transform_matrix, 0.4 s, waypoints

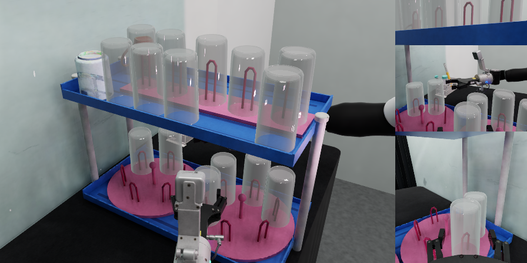R 621 -157 138, 65 76 1, 76 -65 0, 71. L 448 99 169, 44 -90 0, -90 -44 0, 71. Camera 165 589 631, 44 -75 -49, -86 -50 0
right matrix: -0.002 0.764 0.646 0.621 -0.007 -0.645 0.764 -0.157 1.000 -0.003 0.006 0.138; gripper: 0.071
left matrix: 0.005 -0.897 0.441 0.448 -0.003 -0.441 -0.897 0.099 1.000 0.003 -0.005 0.169; gripper: 0.071

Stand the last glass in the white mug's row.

right matrix: -0.002 0.765 0.644 0.621 -0.007 -0.644 0.765 -0.157 1.000 -0.003 0.006 0.138
left matrix: 0.002 -0.907 0.421 0.448 -0.004 -0.421 -0.907 0.079 1.000 0.000 -0.005 0.137; gripper: 0.072
